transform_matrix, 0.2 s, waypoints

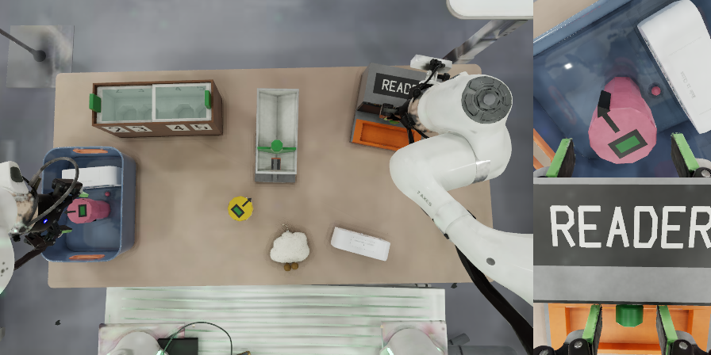R 667 -328 69, 20 -3 -98, -20 -98 -1, 44. L 443 456 122, 0 0 -100, 91 -42 0, 78. Camera 457 -1 845, 8 1 -100, -2 -100 -1
right matrix: 0.958 -0.201 0.205 0.667 -0.199 -0.980 -0.031 -0.328 0.207 -0.011 -0.978 0.069; gripper: 0.044
left matrix: 0.415 0.910 -0.004 0.443 0.910 -0.415 -0.004 0.456 -0.005 -0.002 -1.000 0.122; gripper: 0.078

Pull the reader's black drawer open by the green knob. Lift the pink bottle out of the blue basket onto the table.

right matrix: 0.958 -0.202 0.204 0.666 -0.198 -0.979 -0.039 -0.328 0.208 -0.003 -0.978 0.062; gripper: 0.045
left matrix: 0.429 0.903 -0.005 0.442 0.903 -0.429 -0.003 0.456 -0.005 -0.003 -1.000 0.113
